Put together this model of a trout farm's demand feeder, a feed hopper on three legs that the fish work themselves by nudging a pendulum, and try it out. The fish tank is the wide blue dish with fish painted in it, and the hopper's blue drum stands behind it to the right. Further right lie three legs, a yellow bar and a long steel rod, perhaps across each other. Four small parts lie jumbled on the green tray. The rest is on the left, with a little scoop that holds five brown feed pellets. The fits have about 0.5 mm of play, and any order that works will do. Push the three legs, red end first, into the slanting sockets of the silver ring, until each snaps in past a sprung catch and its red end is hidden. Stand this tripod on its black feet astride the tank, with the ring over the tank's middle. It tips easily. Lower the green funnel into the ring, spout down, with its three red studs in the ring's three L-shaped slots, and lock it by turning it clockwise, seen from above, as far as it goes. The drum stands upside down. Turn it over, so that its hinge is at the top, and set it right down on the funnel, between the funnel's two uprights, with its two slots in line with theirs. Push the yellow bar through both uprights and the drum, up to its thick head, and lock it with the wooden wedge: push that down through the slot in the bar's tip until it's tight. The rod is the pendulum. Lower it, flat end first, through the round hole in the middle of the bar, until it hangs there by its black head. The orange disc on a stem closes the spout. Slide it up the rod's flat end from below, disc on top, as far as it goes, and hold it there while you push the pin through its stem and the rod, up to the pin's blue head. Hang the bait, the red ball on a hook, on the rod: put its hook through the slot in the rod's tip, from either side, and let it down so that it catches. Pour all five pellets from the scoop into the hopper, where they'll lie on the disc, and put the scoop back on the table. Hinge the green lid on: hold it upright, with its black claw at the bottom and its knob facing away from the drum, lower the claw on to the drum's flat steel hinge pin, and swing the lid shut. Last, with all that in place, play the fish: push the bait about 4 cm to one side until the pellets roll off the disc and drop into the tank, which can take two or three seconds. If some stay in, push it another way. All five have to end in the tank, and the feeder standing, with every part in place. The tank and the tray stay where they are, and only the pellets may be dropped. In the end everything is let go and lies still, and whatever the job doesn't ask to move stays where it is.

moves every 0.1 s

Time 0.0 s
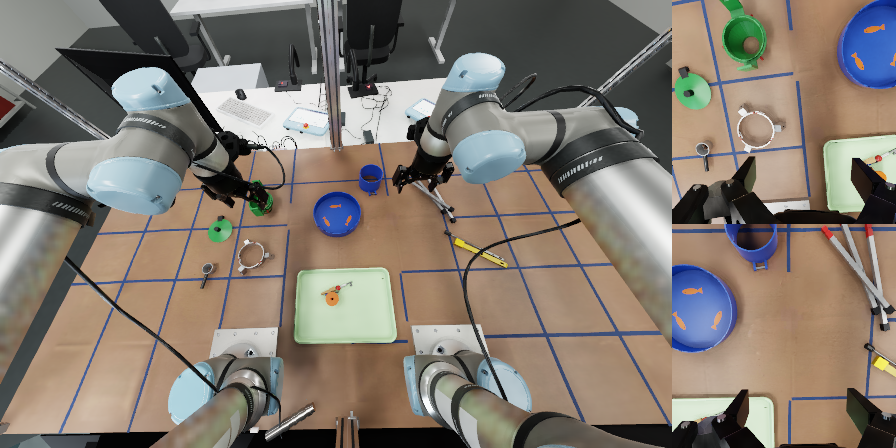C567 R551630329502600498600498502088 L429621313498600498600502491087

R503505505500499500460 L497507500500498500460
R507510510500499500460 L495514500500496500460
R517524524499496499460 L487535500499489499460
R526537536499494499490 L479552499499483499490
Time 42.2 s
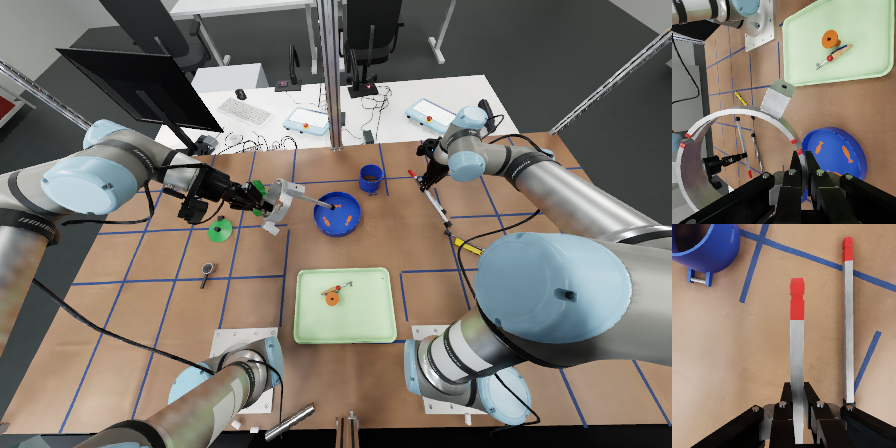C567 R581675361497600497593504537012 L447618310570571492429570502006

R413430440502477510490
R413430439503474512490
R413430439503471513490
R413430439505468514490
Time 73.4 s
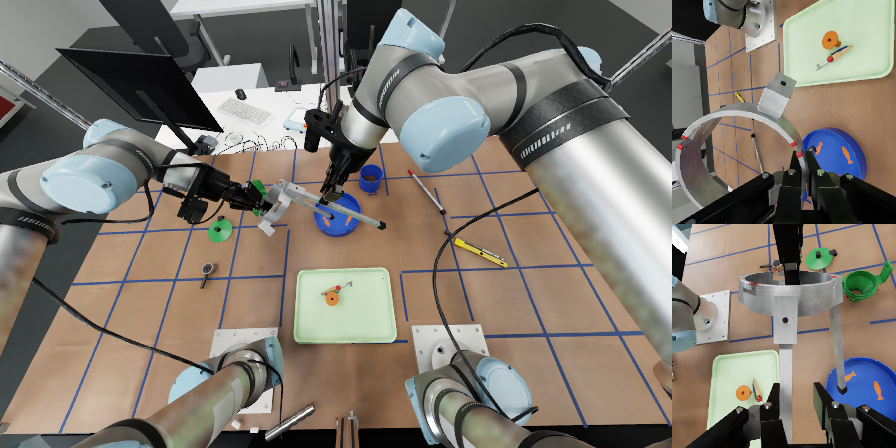C567 R484606311454587483503520598033 L446618310570571491429570501006

R502500499
R502500499
R502500499
hold
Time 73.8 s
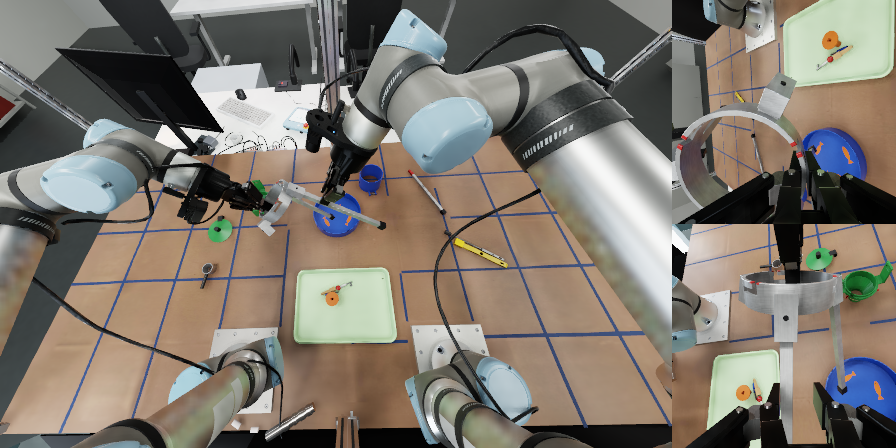C567 R484606310454587483502520598033 L447618310570571491429570501006

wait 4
R501496501
R504492502
R512485506
R519478511
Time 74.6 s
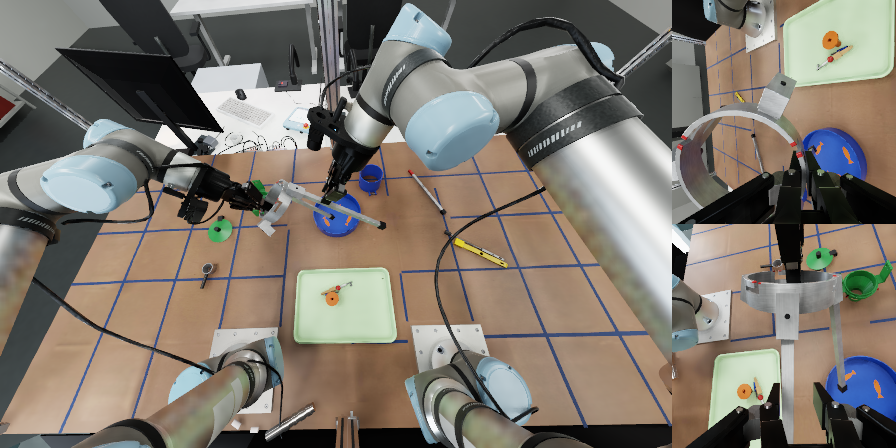C567 R486604310454587483503520598033 L447618310570571491429570501006

R534484522500501499500
R547491532
R561510545499503497500 L500500500500499501493
R572525555499504497500 L500500500499498501493
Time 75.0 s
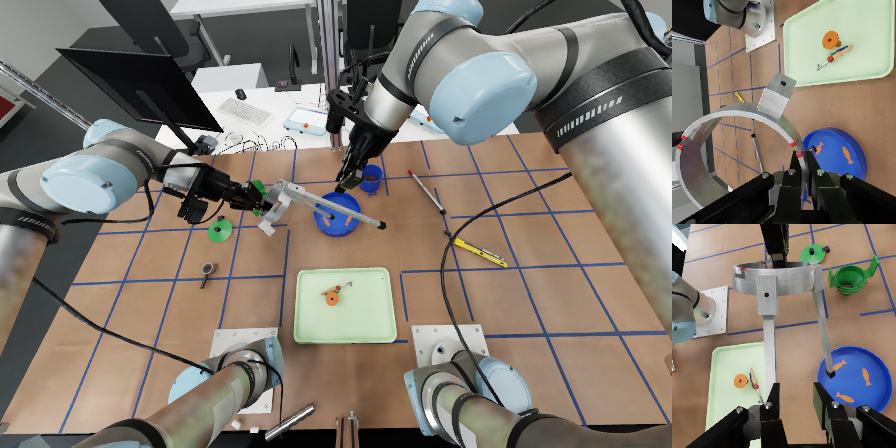C567 R496602317455588484504520598033 L447618310570571491429570501006

R579539561499505496500 L500500496494493501493
R584548565498506496500 L499501493489487501493
R586555566498507495500 L500501486481478502493
R587560567498508495500 L500499482474470502493
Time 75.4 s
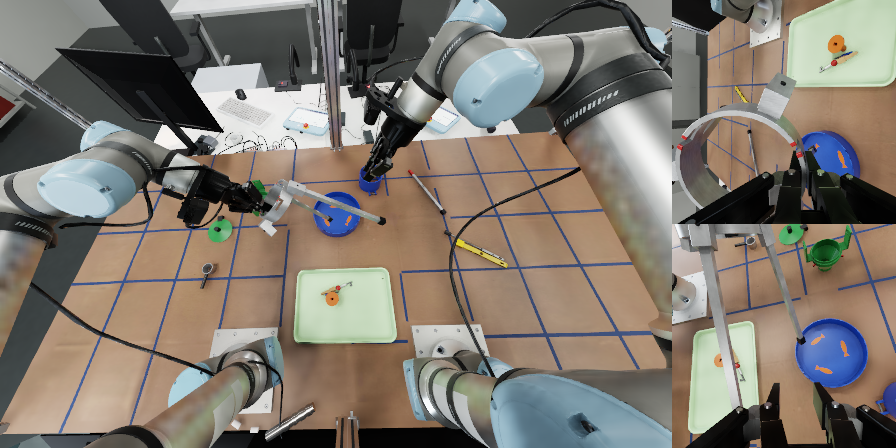C567 R512610331457589485508521597033 L447617309570571492428569492006

R586563566498509494500 L502497479469463503493
R586566566498510494500 L504495477465458503493
R584569564497511493500 L506493476463455503493
R583572563497512492500 L509491477461454503493
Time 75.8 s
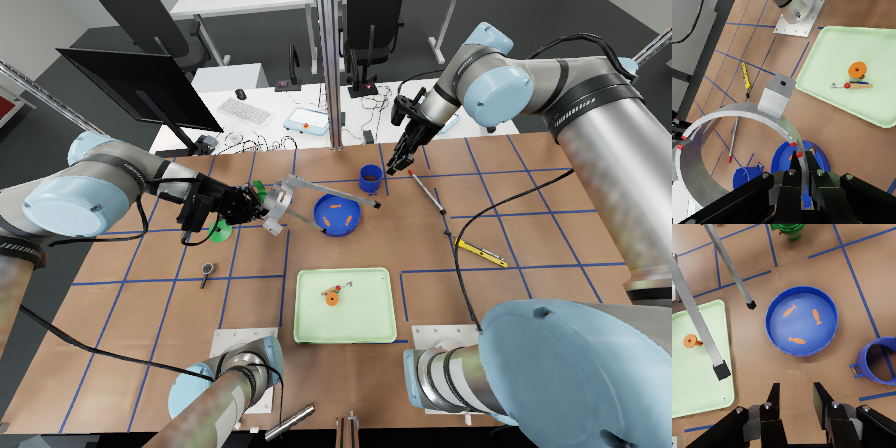C567 R535627349461591487518522596033 L448616303570571496438558447006

R581575560497514491500 L511489479461453503493
R580578559497515490500 L514488480460453503493
R578581557497518489500 L516486483460453503493
R576585555497521487500 L518485485460453503493
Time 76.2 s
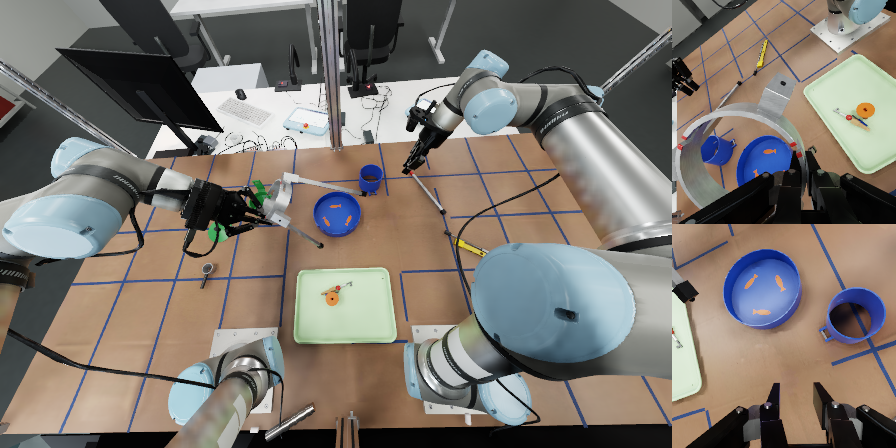C567 R554645363467594489532522592033 L451613298569572500465533412006

R573590551496525485500 L520483489460453504493
R571594548496529483500 L521482492460453504493
R570597545497535481500 L521482496461454504493
R569598544498540479500 L521481500462454504493
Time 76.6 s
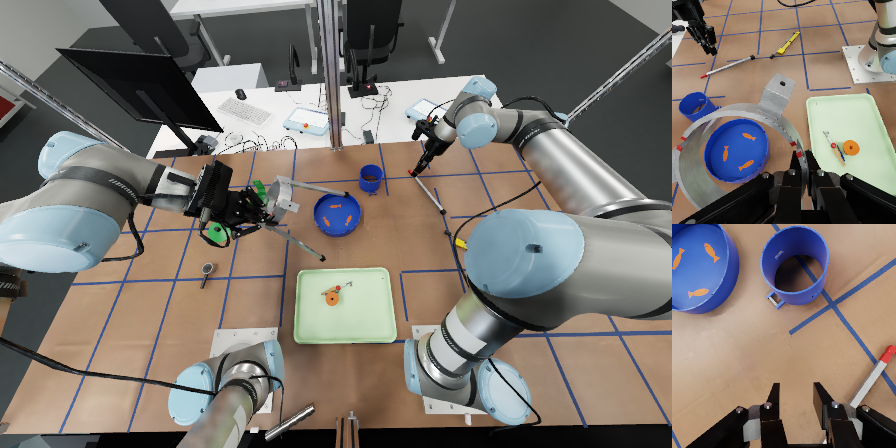C567 R572667375478597493555519581033 L456609296567575502502500400006

R568591542500543478500 L519484502467460503493
R567585541501545477500 L516486504472466503494
R557568535501539481500 L512490503480476502494
R548553529502533484500 L507494503486484501494
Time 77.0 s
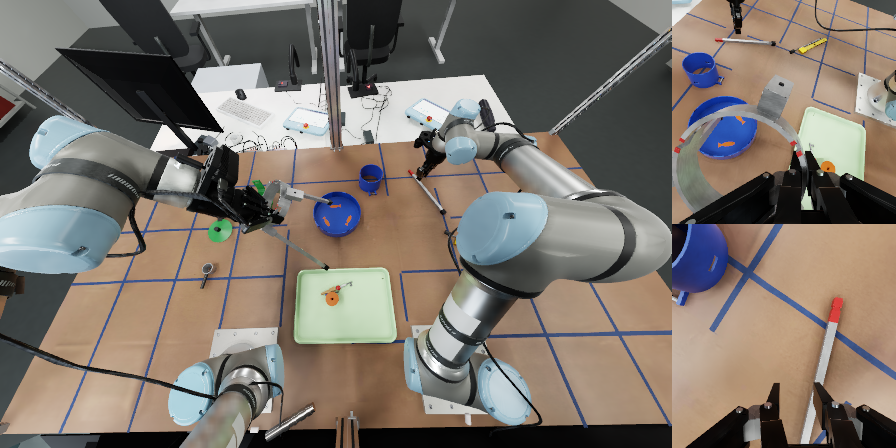C567 R587687385494600498582506557033 L460606297564576503532477408006

R532534520502522489500 L504497502492491501494
R520520514501514493500 L502499502496495500494
R511511508501507496500 L501500501498498500494
R506506505500504498500
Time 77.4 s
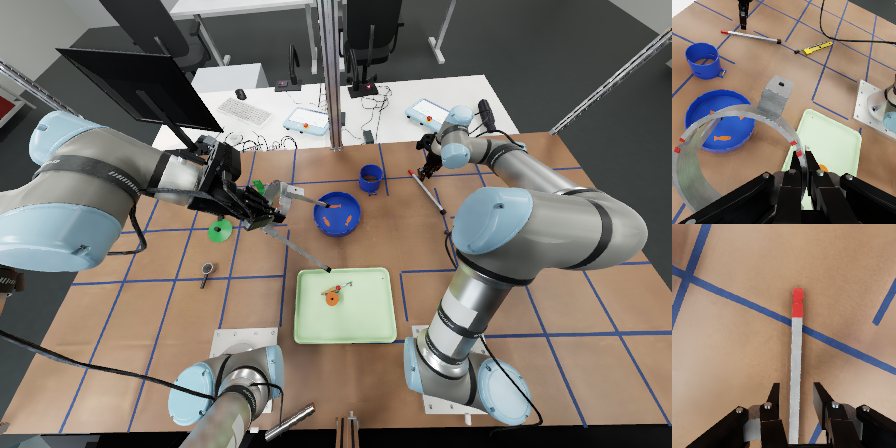C567 R593693389501600499590499545033 L461605297564577502537472411006

R503504503
R501502502
R501502501
hold
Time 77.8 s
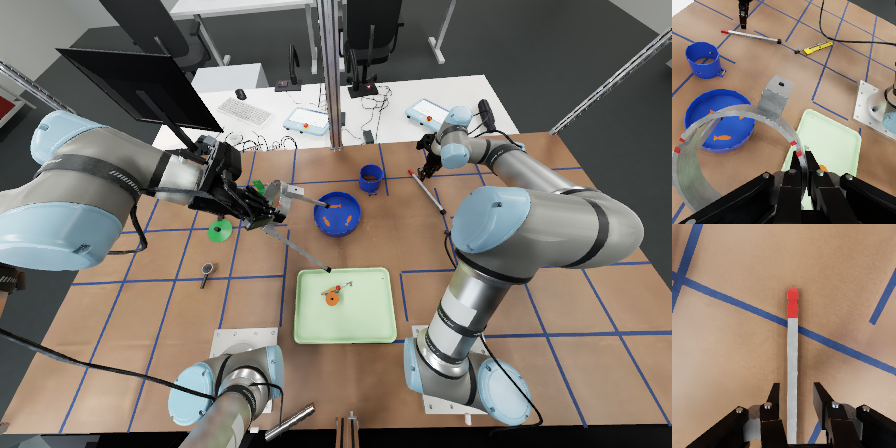C567 R594694389502600499590498543033 L461605297564577502537472412006

hold
hold
hold
hold
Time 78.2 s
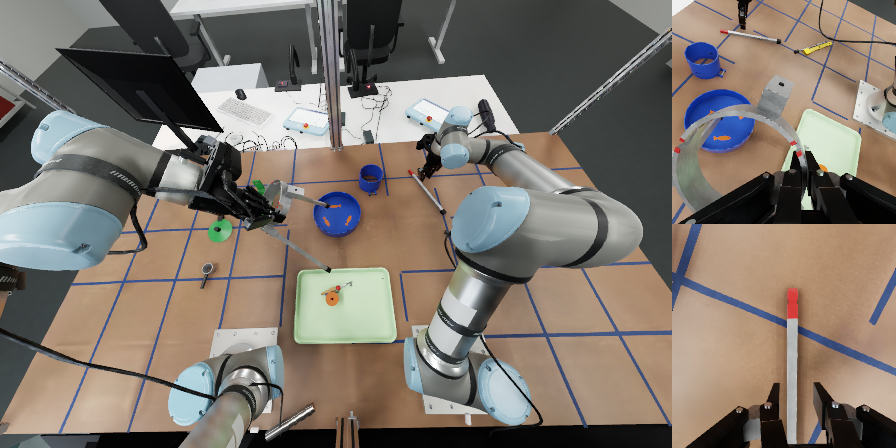C567 R594694389502600499590498543033 L461605297564577502537472411006

R499503500
R499506500
R499516500
R498525499500501500500
R498532498
R498535498
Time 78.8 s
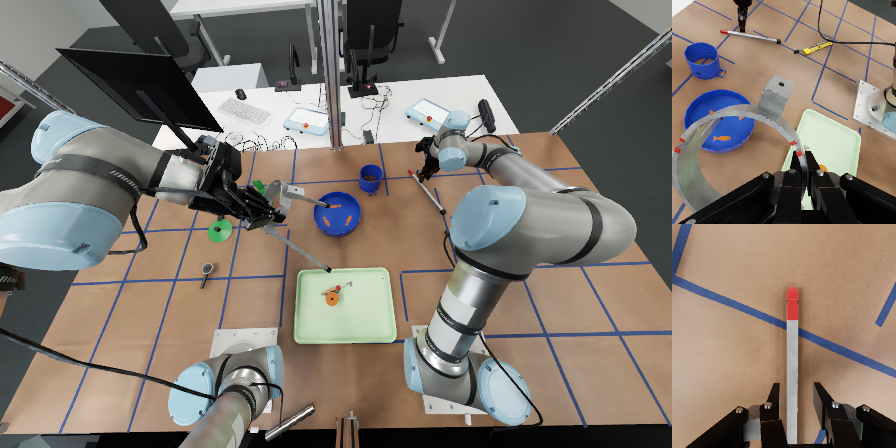C567 R594698389502600499590498543033 L461605297564577502537472411006

R498530498
R499525498
R499518499
R499512499
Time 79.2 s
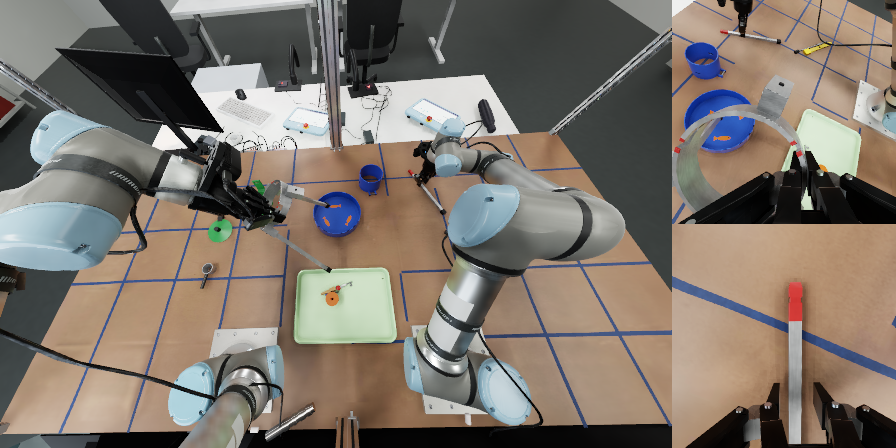C567 R594705389502600499591498542033 L461605297564577502537472411006

R499508499500500500468
R499505499500500500468
R499503499500500500468
R499502499
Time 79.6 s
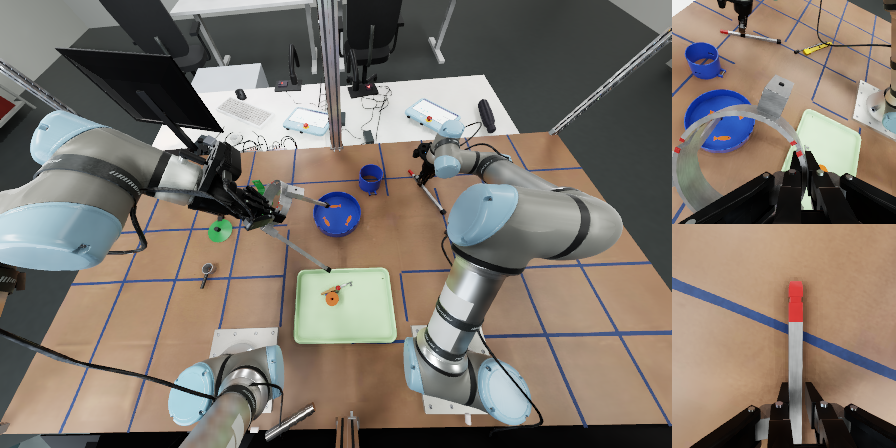C567 R594706389502600500591498542015 L461605297564577502537472411006

R499502498500500500483
R499501498500500500488
R499501498500500500488
R499501498500500500488
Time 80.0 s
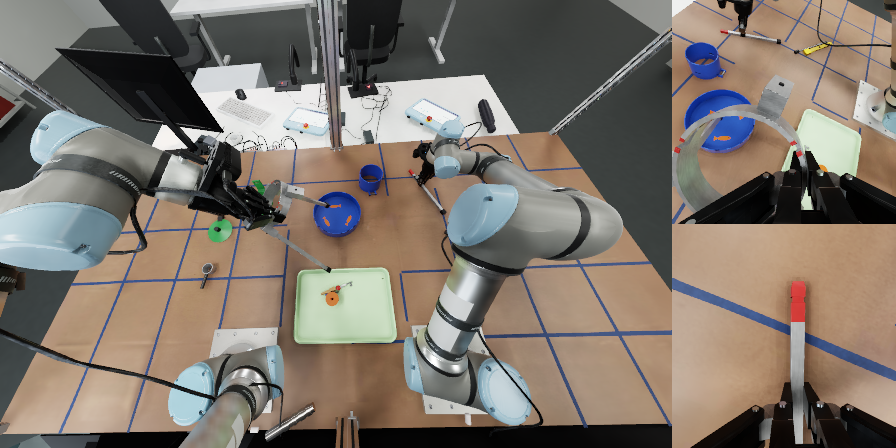C567 R594706389502600500591498542012 L461605297564577502537472411006

R499501498
R499501498
R499501498
R499501498
R499501498
R499501498
R499501498
R499501498
R499501498
R499501498
R499501498
R499501498
R499501498
R499501498
R499501498
R499501498
R499501498
R499497498
R499493498
R496481496
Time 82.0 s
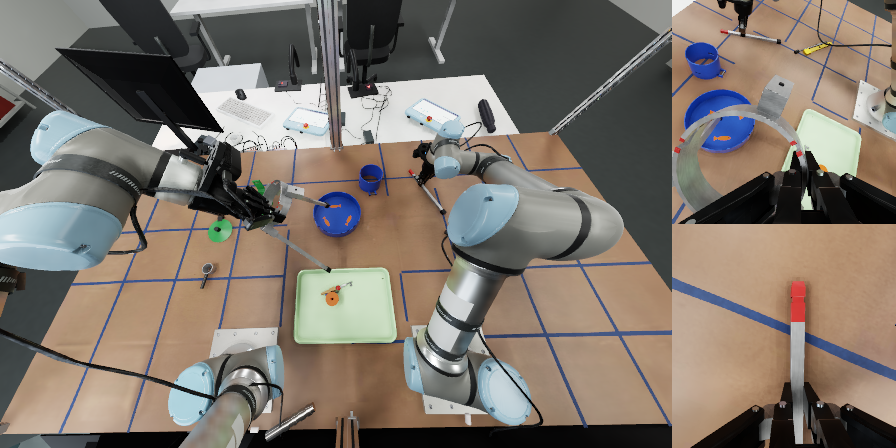C567 R594706389502600500591498542012 L461605297564577502537472411006

R493470494
R482454486
R472443477500499500490
R455436462500497501490
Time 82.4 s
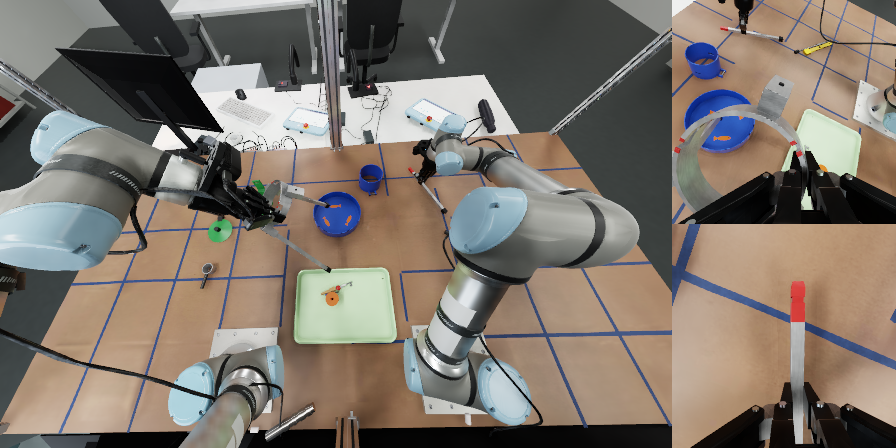C567 R590697386502600500590498543012 L461605297564577502537472411006

R442432451500495502490
R432430442500492504490
R426429437500490506490
R423429434500486507490
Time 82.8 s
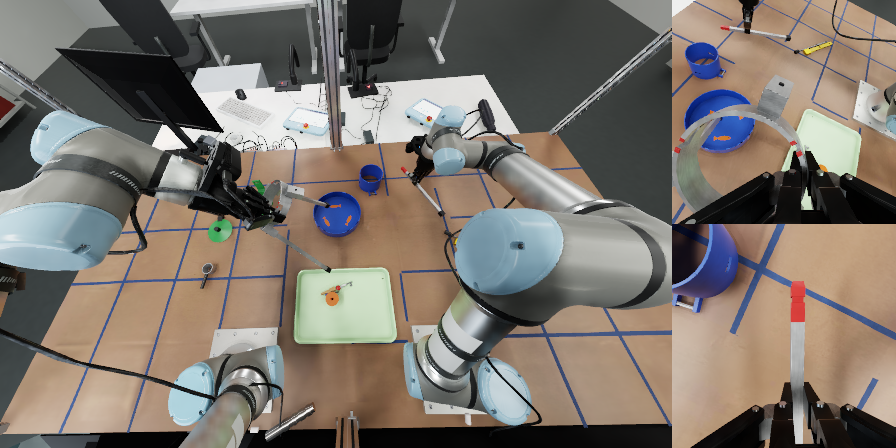C567 R575681373499600499588501548012 L461605297564577502537472411006

R421429433501483509490
R420429432501480510490
R420429431502477511490
R420429431503474513490
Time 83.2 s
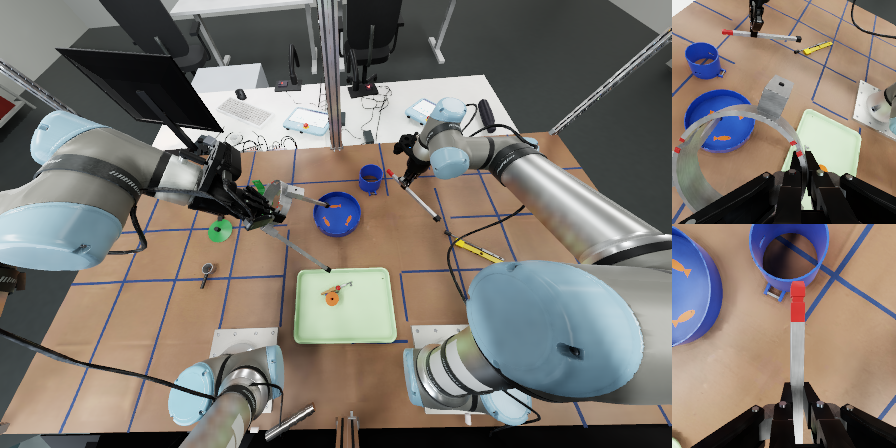C567 R558666359493600499580506559012 L461605297564577502537472411006

R420429431504471515490
R420429431506467517490
R419429431507464518490
R419429431510461520490
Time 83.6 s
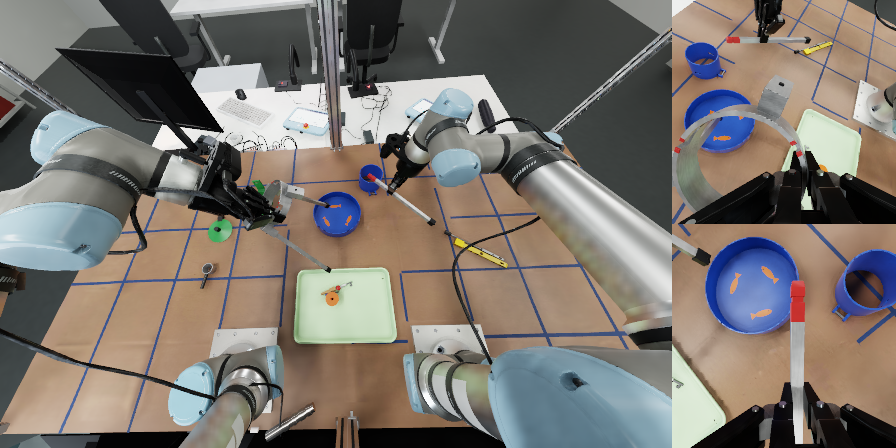C567 R537648341478598499559514580012 L461605297564577502537472411006

R419429431512459521490
R420429431515457522490
R420430432517456523490
R425435439517459522490
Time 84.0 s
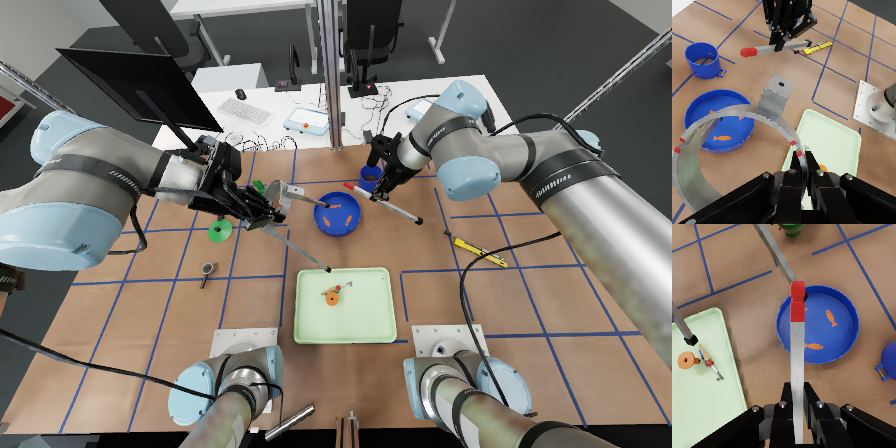C567 R517631325461592499525512596012 L461605297564577502537472411006

R430440446516464520490
R441450460513473515490
R450459471509481511490
R462470482506489506490
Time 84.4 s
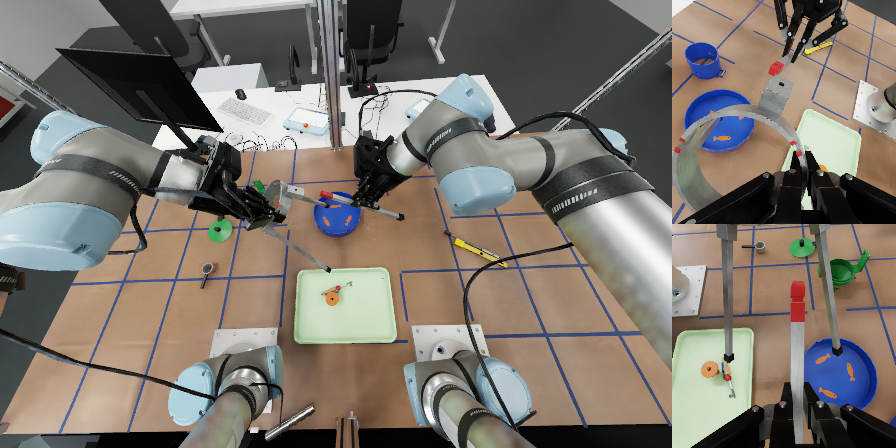C567 R502619314449586497499503600012 L461605297564577502537472411006

R472476490504494504490
R482484494502497502490
R489489497
R494493499
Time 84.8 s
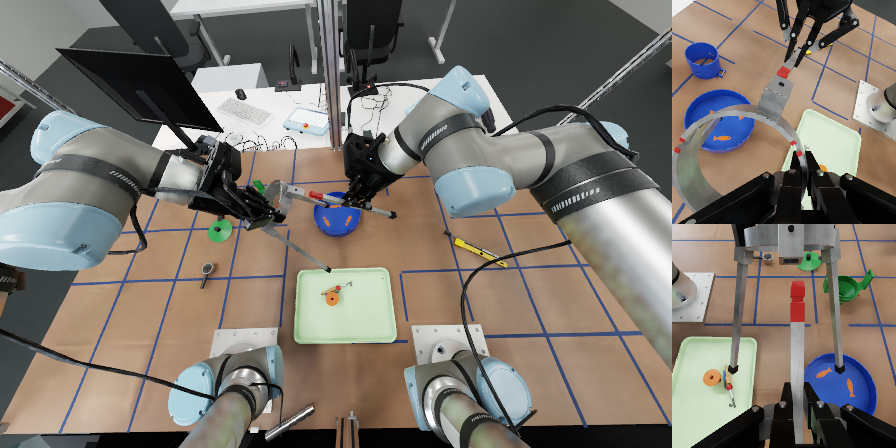C567 R497615312447585497495500600012 L461605297564577502537472411006

R497495499
R498497500
R499498500
hold
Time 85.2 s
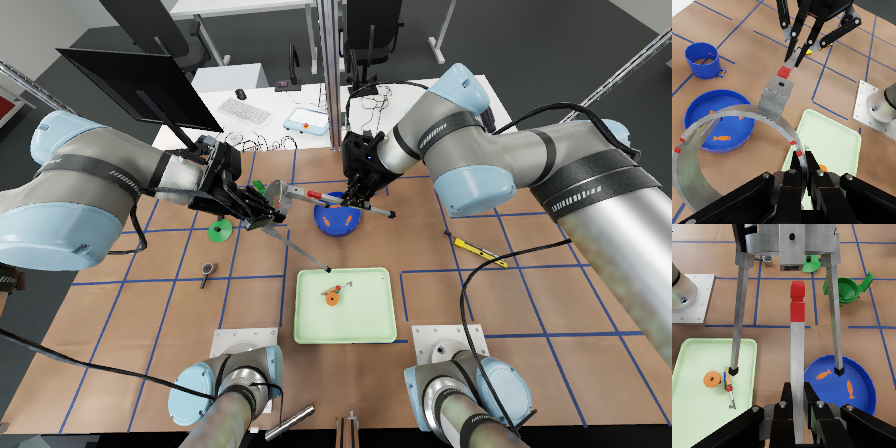C567 R496614312447585497495500600012 L461605297564577502537472411006

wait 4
R500500499
R499500499
R498499497500500499490
R496498496
R496498496500499498490
R496497497
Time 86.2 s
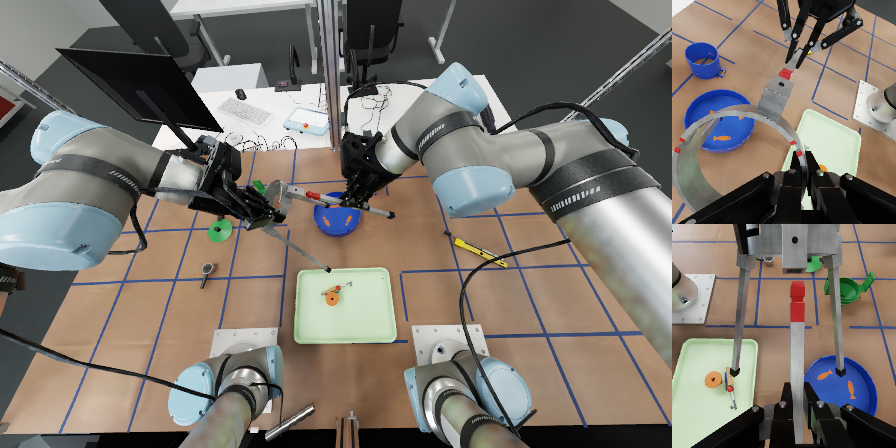C567 R496614312448585497495500600012 L461605297564577502537472411006

R498497498
R499499499
R499500499
hold
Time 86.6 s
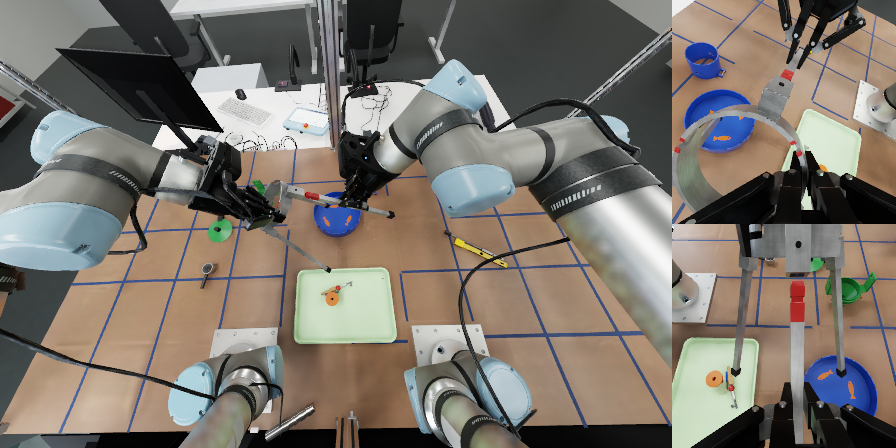C567 R495614311448586497494500600012 L461605297564577502537472411006

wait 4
R500499500
R499499500
R498498500
R496497500500500499490
R495496500
R494495500
R494496500
